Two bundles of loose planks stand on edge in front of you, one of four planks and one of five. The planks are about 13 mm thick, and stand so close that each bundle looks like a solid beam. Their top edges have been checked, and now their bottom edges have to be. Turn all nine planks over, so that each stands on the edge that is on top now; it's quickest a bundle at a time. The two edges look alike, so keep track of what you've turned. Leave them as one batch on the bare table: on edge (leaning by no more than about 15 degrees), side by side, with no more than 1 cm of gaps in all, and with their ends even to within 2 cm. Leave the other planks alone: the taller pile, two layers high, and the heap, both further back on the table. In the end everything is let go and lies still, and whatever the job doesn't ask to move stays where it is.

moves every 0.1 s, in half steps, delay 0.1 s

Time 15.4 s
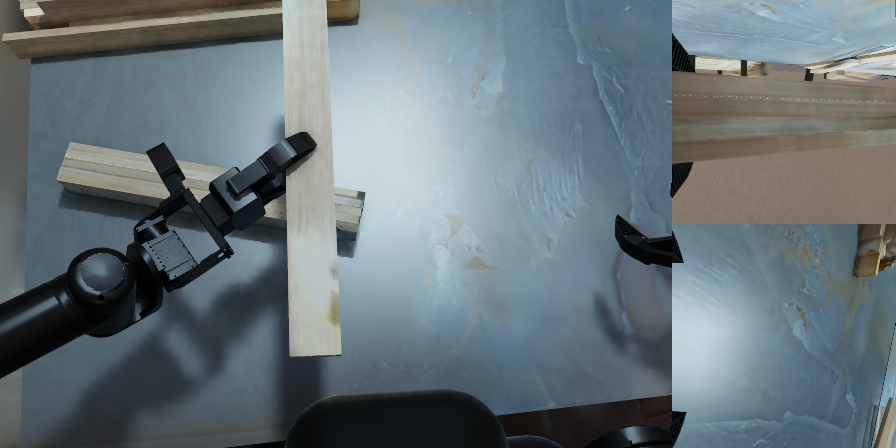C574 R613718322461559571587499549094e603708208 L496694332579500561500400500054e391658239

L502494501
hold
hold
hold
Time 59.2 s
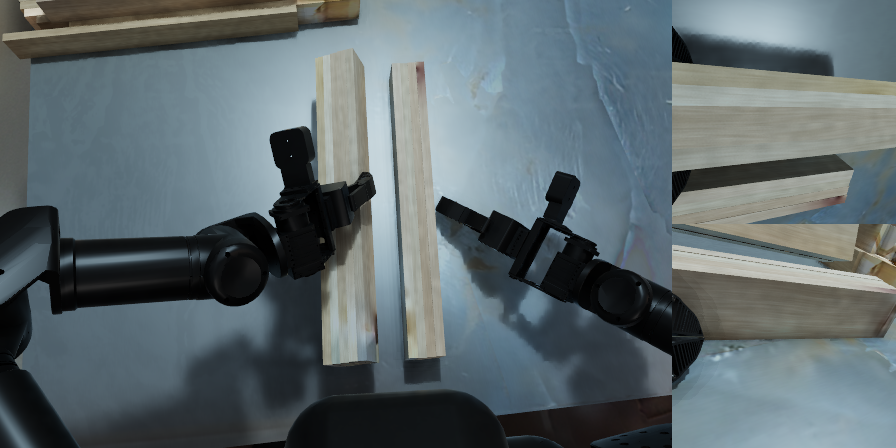C574 R547749328430547554557582502000e637672243 L507733332524579557595468504066e417654270

L492528510501498541490
L490528509502498533490
L488530508500496528490
L484526509500496522490
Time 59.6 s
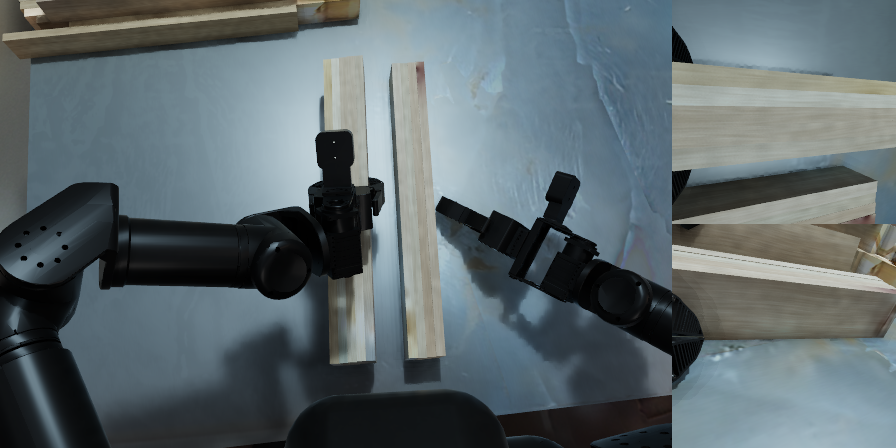C574 R547749328430547554557582502000e637672243 L507738333504582557600492504066e429653277

L489526506502498512490
L485530505502496507490
L484524502500496504490
L486520503
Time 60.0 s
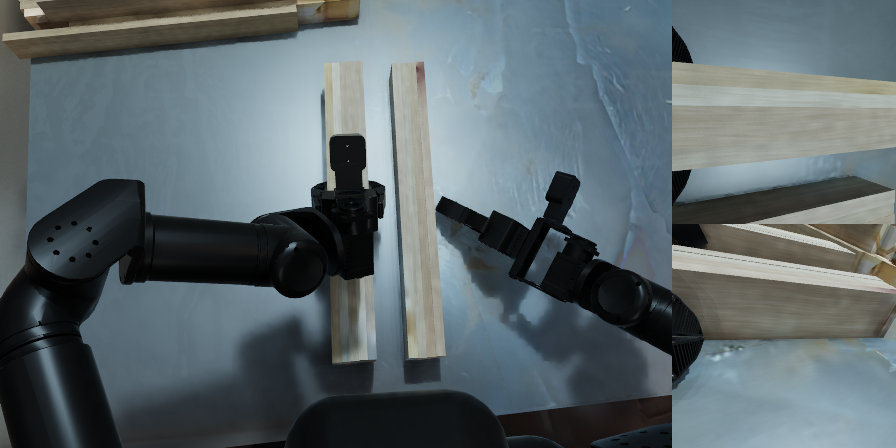C574 R547749328430547554557582502000e637672243 L507743333499582557600499504066e434655278

L487522506
L486526503e500526494
L487524501e498528493
L488514504499496502515
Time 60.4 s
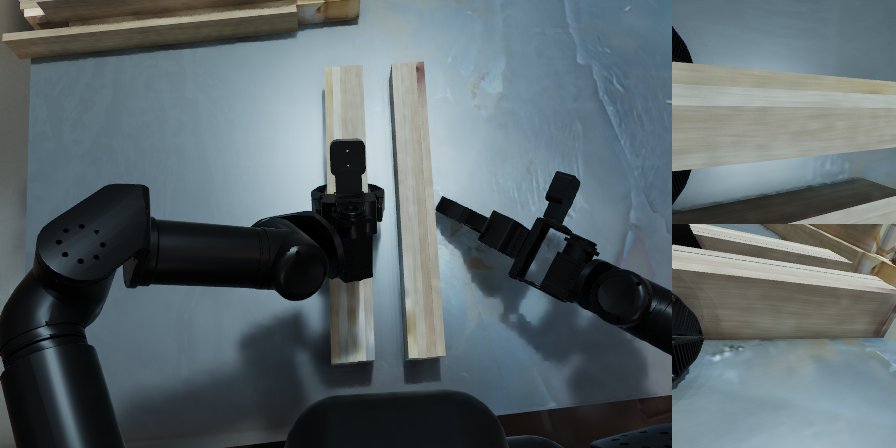C574 R547749328430547554557582502000e637672243 L507746333499582558600499503066e434657278

L487510501499496504515
L486510499499496504513
L483510495498498506506
L483510495
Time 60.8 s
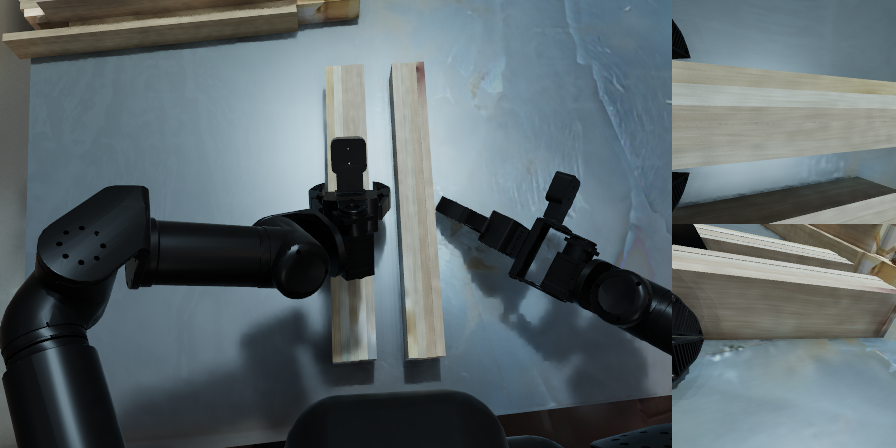C574 R547749328430547554557582502000e637672243 L508746334499581558600498504079e434659278

L483510495e491512494
L483490483e485504494
L483474472497496503500
L488448465499496504515
